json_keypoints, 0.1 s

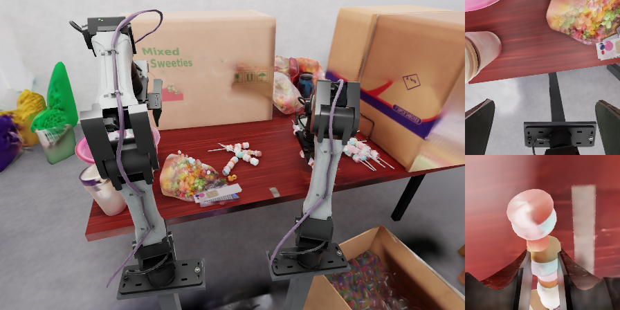R 373 -330 59, 31 -9 -95, 4 -99 11, 20. L 272 232 309, 47 0 -89, -2 -100 -1, 87. Camera -377 59 637, 81 -10 -58, -12 -99 0
{"right": {"points": [335.2, -319.7, 172.9, 371.6, -310.4, 57.2, 373.4, -350.5, 61.5]}, "left": {"points": [216.3, 232.3, 415.5, 271.1, 178.5, 308.9, 273.2, 285.5, 309.7]}}

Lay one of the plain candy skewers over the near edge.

{"right": {"points": [336.0, -325.8, 138.4, 361.4, -318.6, 19.9, 362.1, -355.6, 23.6]}, "left": {"points": [216.2, 232.3, 415.6, 271.0, 178.4, 309.0, 273.1, 285.4, 309.8]}}
